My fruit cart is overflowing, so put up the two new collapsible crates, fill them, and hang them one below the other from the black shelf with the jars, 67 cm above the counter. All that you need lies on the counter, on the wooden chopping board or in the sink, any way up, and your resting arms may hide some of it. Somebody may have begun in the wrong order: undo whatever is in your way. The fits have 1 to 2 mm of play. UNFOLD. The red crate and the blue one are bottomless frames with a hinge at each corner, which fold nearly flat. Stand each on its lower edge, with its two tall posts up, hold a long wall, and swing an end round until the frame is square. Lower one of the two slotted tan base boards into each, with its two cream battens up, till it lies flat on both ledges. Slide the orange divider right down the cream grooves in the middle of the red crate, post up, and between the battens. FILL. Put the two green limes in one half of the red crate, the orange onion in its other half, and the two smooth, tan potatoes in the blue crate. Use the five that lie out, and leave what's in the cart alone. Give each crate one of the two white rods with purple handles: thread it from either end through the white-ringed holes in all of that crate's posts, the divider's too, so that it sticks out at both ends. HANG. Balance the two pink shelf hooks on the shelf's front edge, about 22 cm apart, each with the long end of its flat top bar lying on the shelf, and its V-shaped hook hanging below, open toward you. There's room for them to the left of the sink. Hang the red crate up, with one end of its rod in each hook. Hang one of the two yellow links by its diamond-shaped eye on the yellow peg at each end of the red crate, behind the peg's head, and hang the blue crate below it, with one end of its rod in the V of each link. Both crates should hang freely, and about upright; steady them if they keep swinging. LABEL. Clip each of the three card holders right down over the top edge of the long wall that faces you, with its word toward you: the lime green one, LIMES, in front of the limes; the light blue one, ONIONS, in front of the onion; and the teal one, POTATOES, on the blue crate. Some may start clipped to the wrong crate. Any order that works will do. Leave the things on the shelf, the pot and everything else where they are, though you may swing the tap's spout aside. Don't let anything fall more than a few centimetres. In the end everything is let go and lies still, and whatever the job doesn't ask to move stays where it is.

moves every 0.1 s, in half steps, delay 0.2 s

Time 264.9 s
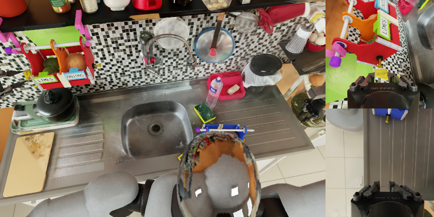C557 R658710368500600501483499599020e646614282 L376641378547542578509586449032e388647250

L498494500
L500494500
L502496500
hold
hold
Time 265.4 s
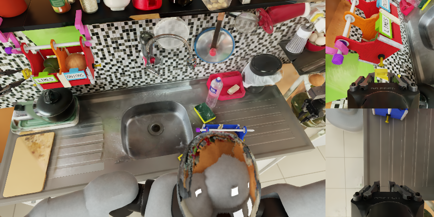C557 R658710368500600501483499599020e646614282 L375640378547540579509586450032e387648252

hold
L510500501500504498490
L518502501500506498490
L522502503
L524502501
L524504501
L524504503
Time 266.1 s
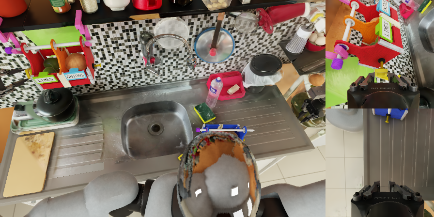C557 R658710368500600501483499599020e646614282 L378640378550539577509586450032e387648252

L520510503
L514514501
L506512498
L502506498
hold
